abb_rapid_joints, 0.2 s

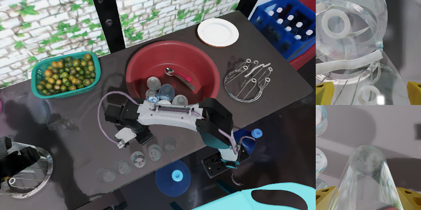R joints 51 118 96 -70 1 -51, 248 -9 80, -1 -2 -100, 98 21 -1, 62. L joints 23 89 77 -66 5 12, 295 419 160, 22 0 -98, 18 -98 4, 79. Camera 41 4 808, 37 -17 -91, -41 -91 0
T_ROB_R: MoveAbsJ [50.6,118.0,96.4,-69.7,0.8,-51.4], vmax, fine, tool0;
T_ROB_R: g_MoveTo 61.7;
T_ROB_L: MoveAbsJ [22.9,88.6,76.5,-66.4,5.4,12.1], vmax, fine, tool0;
T_ROB_L: g_MoveTo 79.0;

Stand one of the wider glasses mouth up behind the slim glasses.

T_ROB_R: MoveAbsJ [50.5,117.9,95.7,-69.3,0.6,-51.2], vmax, fine, tool0;
T_ROB_R: g_MoveTo 50.6;
T_ROB_L: MoveAbsJ [22.6,88.6,76.6,-66.3,5.6,12.2], vmax, fine, tool0;
T_ROB_L: g_MoveTo 78.8;
